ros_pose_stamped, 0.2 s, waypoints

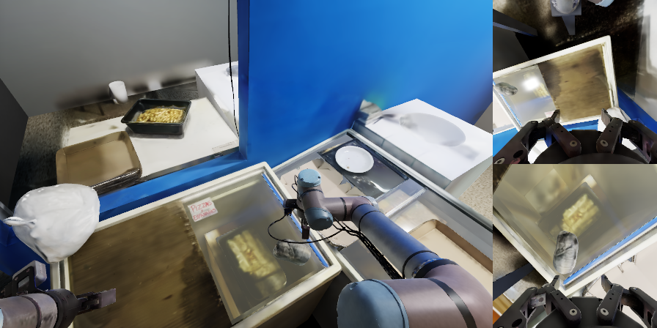R 572 -321 381, -4 -12 -99, 90 -43 2, 87. L 372 353 665, 45 -2 -89, 3 100 0, 87. Camera 105 52 1262, 71 -18 -68, -25 -97 0
right_pose: {position: {x: 0.5716, y: -0.3209, z: 0.3812}, orientation: {x: 0.845, y: 0.530, z: -0.049, w: 0.041}}
right_gripper: {position: 0.0875}
left_pose: {position: {x: 0.3722, y: 0.3525, z: 0.6655}, orientation: {x: 0.014, y: 0.973, z: -0.005, w: 0.231}}
left_gripper: {position: 0.0873}

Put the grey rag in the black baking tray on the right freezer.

right_pose: {position: {x: 0.5431, y: -0.2595, z: 0.3830}, orientation: {x: 0.868, y: 0.494, z: -0.043, w: 0.023}}
right_gripper: {position: 0.0872}
